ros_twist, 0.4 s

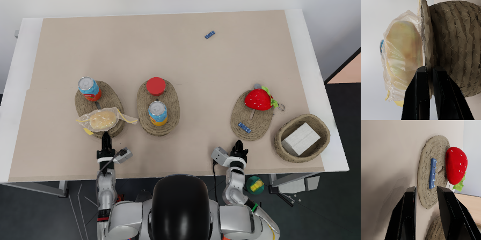R 268 -212 35, 88 -19 -44, 40 -22 89, 22. L 279 268 86, 99 13 -1, -1 0 -100, 6. Camera -1 7 949, 37 0 -93, 2 -100 1

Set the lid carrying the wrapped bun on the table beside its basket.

right_twist: {linear: {x: 0.000, y: 0.000, z: 0.000}, angular: {x: 0.00, y: 0.00, z: 0.00}}
right_gripper: {position: 0.023}
left_twist: {linear: {x: 0.001, y: -0.001, z: 0.055}, angular: {x: 0.04, y: -0.09, z: 0.00}}
left_gripper: {position: 0.000}
